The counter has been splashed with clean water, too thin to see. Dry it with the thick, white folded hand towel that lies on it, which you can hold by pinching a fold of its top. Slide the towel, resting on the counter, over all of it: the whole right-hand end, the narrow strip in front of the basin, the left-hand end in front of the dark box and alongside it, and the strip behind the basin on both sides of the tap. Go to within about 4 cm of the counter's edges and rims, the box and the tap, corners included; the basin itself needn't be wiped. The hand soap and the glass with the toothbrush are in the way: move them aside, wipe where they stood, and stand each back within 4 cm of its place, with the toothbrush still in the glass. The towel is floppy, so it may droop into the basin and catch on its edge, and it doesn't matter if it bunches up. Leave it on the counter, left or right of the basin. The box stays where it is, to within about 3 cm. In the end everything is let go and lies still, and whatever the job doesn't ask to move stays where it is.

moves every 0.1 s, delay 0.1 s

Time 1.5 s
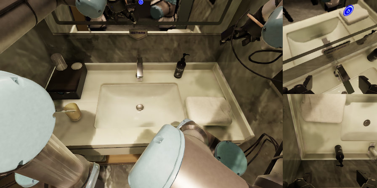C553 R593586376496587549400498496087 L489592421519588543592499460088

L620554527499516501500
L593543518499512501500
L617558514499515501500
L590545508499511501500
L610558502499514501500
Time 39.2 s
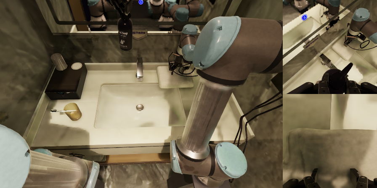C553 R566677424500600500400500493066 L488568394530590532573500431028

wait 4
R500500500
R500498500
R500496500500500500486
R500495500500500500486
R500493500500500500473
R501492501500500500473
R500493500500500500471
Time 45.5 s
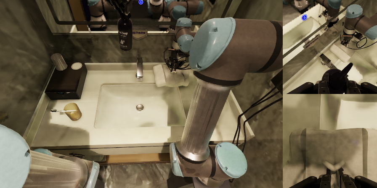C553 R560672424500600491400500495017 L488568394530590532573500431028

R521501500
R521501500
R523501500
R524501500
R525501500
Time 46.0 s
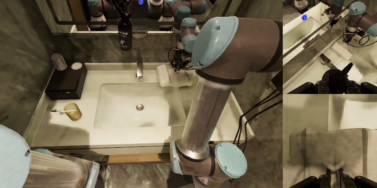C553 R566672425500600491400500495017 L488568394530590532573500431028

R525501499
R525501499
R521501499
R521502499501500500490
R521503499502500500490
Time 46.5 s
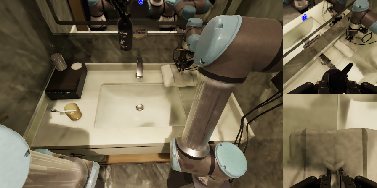C553 R573672425500600491400500495017 L488568394530590532573500431028

R522503499504500500490
R524504499505500500490
R524504499505500500490
R524504499505500500490
R524504499505500500490
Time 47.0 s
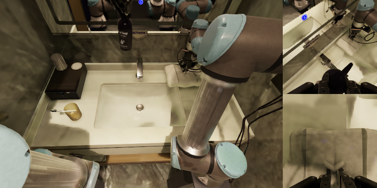C553 R580672425500600495400500495017 L488568394530590532573500431028

R520504499505500500490
R521503499503500500490
R521502500
R523502500
R524501500500500499490
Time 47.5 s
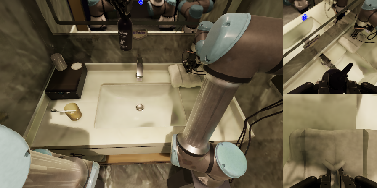C553 R587673425501600500400501495017 L488568394530590532573500431028

R524501500
R525501500500500498490
R525502500
R521502501
R521502501500500498490
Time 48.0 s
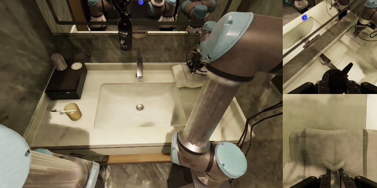C553 R594673425502600500400502495017 L488568394530590532573500431028

R521502501
R523502501500500497490
R524502501
R525502501500500497490
R525502501500500497490
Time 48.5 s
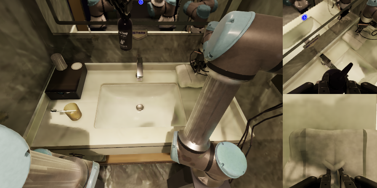C553 R600673425504600500400504495017 L488568394530590532573500431028

R526502501500500497490
R521502501
R516501494
R510501488
R506501482
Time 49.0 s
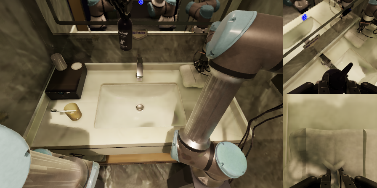C553 R607673425507600500400507495017 L488568394530590532573500431028

R503501477
R502501476
R502501475
R501500474
R501500479
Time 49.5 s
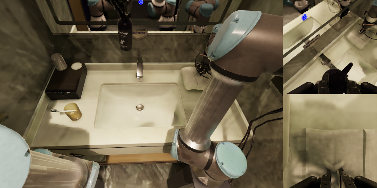C553 R608673419507600500400507495017 L488568394530590532573500431028

R501501479
R501501479
R501501477
R501501476
R501501475
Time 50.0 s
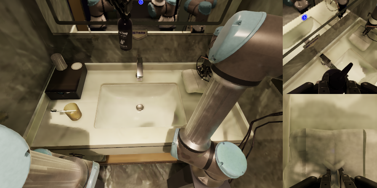C553 R608673412507600500400507495017 L488568394530590532573500431028

R501501474
R501501474
R500501479
R500501479
R500501479
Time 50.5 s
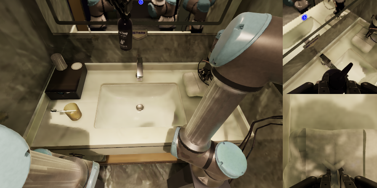C553 R609673405507600500400507495016 L488568394530590532573500431028

R500501477
R501501476
R501502475
R501502474
R500502474
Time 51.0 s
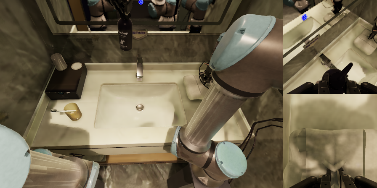C553 R609673399507600500400507495016 L488568394530590532573500431028

R500501479
R500501479
R500501479
R500501477
R500501476
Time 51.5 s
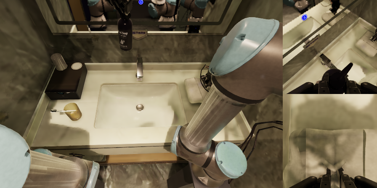C553 R609673392507600500400507495016 L488568394530590532573500431028

R500501475
R500501475
R500501476
R500502479
R500502481
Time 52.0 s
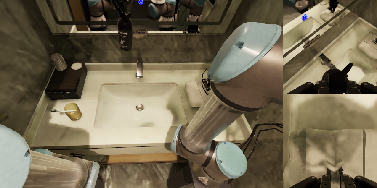C553 R609673385507600500400507495016 L488568394530590532573500431028

R500502482
R500502483
R500502484
R500501485
R500501486
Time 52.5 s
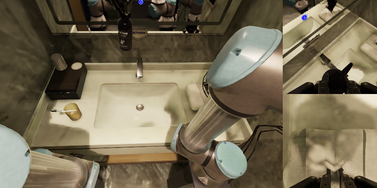C553 R609673380507600500400507495016 L488568394530590532573500431028

R500501487
R500502488
R500502489
R499502490
R499502491
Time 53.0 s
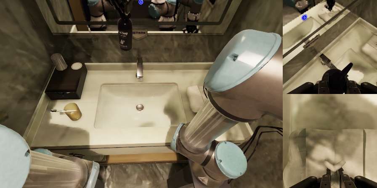C553 R610673377507600500400507495016 L488568394530590532573500431028

R499501492
R499501493
R499501494
R499502494
R499502494
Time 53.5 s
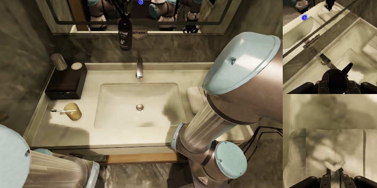C553 R610673375507600500400507495016 L488568394530590532573500431028

R499502494
R500502494
R500501495
R500501495
R499501495
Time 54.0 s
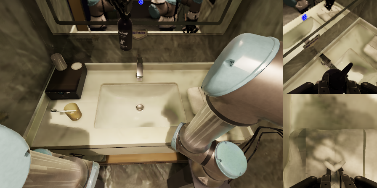C553 R610673373507600500400507495016 L488568394530590532573500431028

R499502495
R499502494
R499502494
R499502495
R499501497
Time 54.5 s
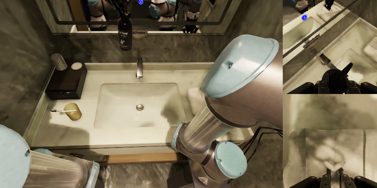C553 R610673372507600500400507495016 L488568394530590532573500431028

R499501498
R499501498
R499501499
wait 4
L505503506
L516511520
L536525542
L560544564
L588566582
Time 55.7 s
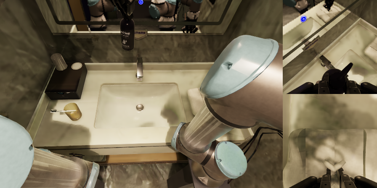C553 R609674372507600500400507495016 L491571398530590532573500431028

L576558568
L596577573
L574560552
L596583555
L575566540
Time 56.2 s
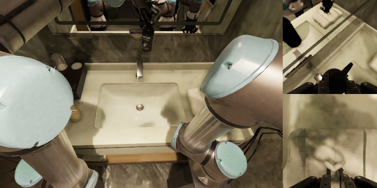C553 R609674372507600500400507495016 L516590419530590532573500431028

L598590542
L576571530
L597594528
L575574519
L590593514
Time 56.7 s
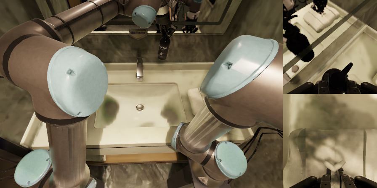C553 R609674372507600500400507495016 L542613430530590532573500431028

L595603508
L576584504
L572582499
L555565497
L539545497
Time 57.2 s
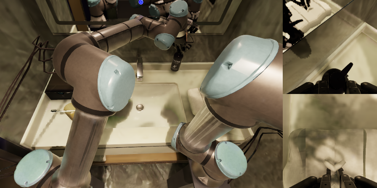C553 R609673372507600500400507495016 L566639432530590532573500431028

L525529498
L514516499
L507508499
L503504500
L502502500
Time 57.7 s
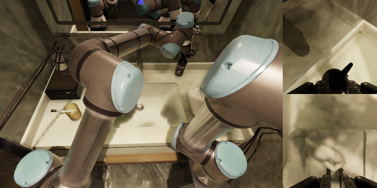C553 R609673372507600500400507495016 L574648431530590532573500431028

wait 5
L499503501
L499505502
L499508503
L499510503
L499510503
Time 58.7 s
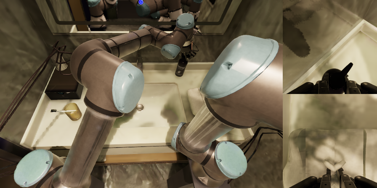C553 R609673372507600500400507495016 L574649432530590532573500431028

L499510503
L499509503
L499509503
L499508502
L499508502
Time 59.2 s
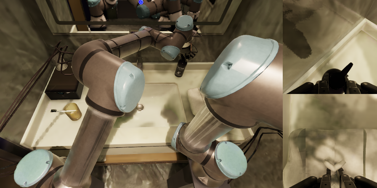C553 R609673372507600500400507495016 L574652433530590532573500431028

L499507502
L499507501
L499506501
L499506501
L499506501
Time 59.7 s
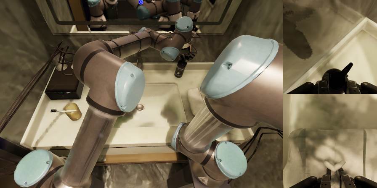C553 R609673372507600500400507495016 L574653433530590532573500431028

L499505502
L499505502
L499505502
L499505502
L499505502
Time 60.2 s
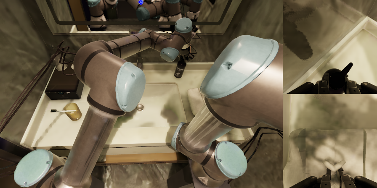C553 R609673372507600500400507495016 L574655433530590532573500431028

L499504501
L499504501
L499503501
L499503500
L499502500
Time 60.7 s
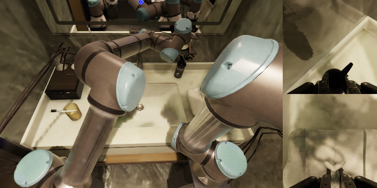C553 R609673372507600500400507495016 L574656434530590532573500431028

hold
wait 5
L500500500500500499540
L500500500500500499540
L500500500500500499540
L500500499500500500540
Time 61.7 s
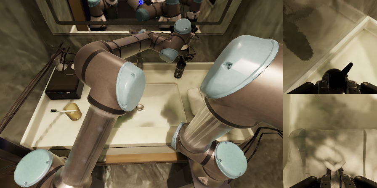C553 R609673372507600500400507495016 L574656434530590532573500431030

L500499500500500500540
L500498500500500500540
L500498500500500500525
L500498500500500500520
L500498500500500500517
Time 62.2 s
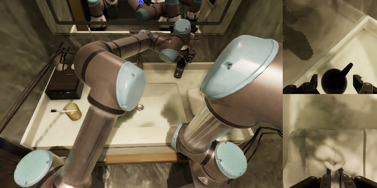C553 R609673372507600500400507495016 L574657434530590532573500431076

L500498500500500500506
hold
hold
hold
hold
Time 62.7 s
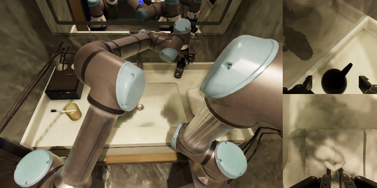C553 R609673372507600500400507495016 L574656434530590532573500431088

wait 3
L497491497
L494481493
L487463486
L482448480
L473439476
L466434474
L459434472
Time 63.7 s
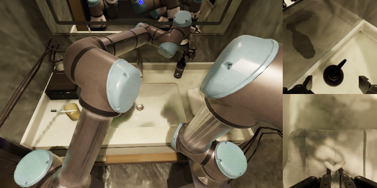C553 R609673372507600500400507495016 L570644430531590532573500431088

L453436472
L463452478
L473468485
L485483491
L492492495
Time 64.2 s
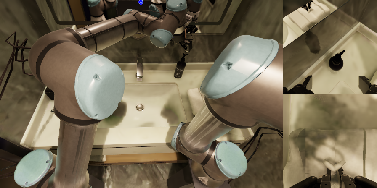C553 R609673372507600500400507495016 L559627423531590532573500431088

L496497497
L498500498
hold
hold
hold
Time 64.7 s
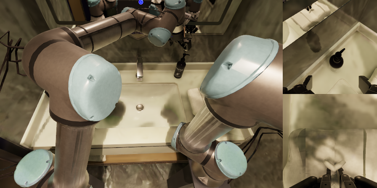C553 R609673372507600500400507495016 L557626422530590532573500431088

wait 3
L493500503
L470498507500500503500
L434497512500499506500
L391494514500499509500
L347495510499499513500
L370496506498500511500
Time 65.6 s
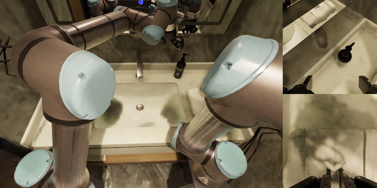C553 R609673372507600500400507495016 L544625425527591532573503431088

L344499494497500512500
L384500492497500509500
L355504477495500511500
L390504479496500508500
L359510459494501511500
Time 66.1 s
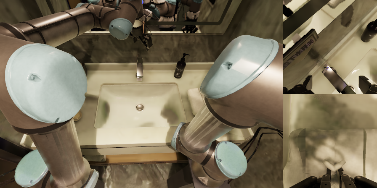C553 R609673372507600500400507495016 L502625425516594529572509431088

L392509465495501508500
L366516442493501510500
L398514452494501507500
L378523428492501508500
L409519441493501506500
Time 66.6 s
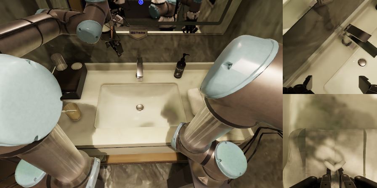C553 R609673372507600500400507495016 L465628413507597524571512430088

L394529417491501506500
L422523434493501505500
L413533412490502505500
L415543396489502504500
L433537413490502503500
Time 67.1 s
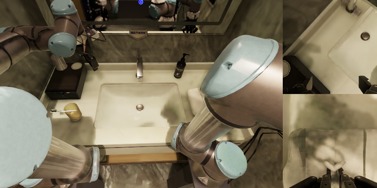C553 R609673372507600500400507495016 L436636392502599516569510428088

L439544403490502502500
L450547403490502501500
L459549404490502500500
L469546414491502499500
L479537433493501499500
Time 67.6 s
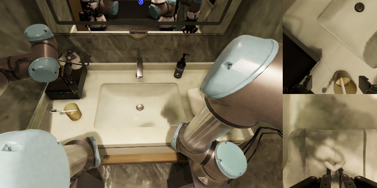C553 R609673372507600500400507495016 L417649364500600505567504426088

L488526456495501499500
L494515474497500499500
L497508486
L499504493
L499502497
